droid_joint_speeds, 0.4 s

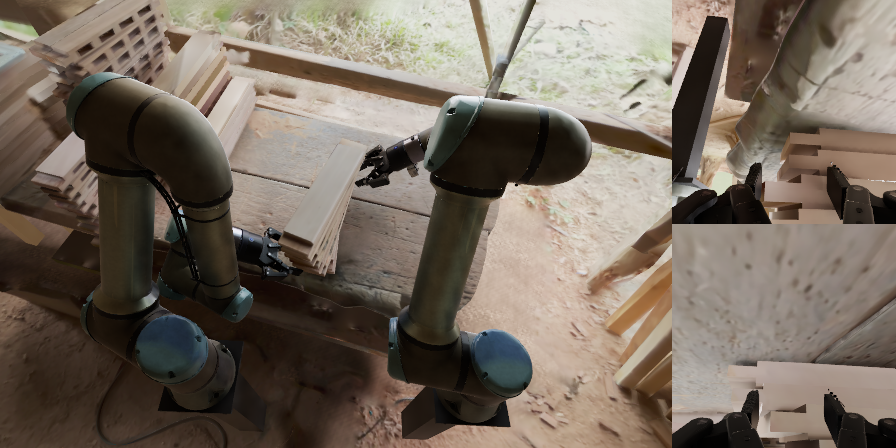R joints 81 -59 106 -119 -37 -113, 577 -48 60, -7 82 -57, -100 -8 0, 56. L joints 64 -59 160 -228 -135 44, 276 106 62, 7 -82 -57, 100 9 0, 55. Camera -198 -3 939, 56 1 -83, 4 -100 1

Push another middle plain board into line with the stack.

[0.08, 0.11, -0.27, 0.24, -0.03, -0.10, 0.37, -0.09, 0.03, 0.01, -0.20, 0.15, -0.24, 0.37]
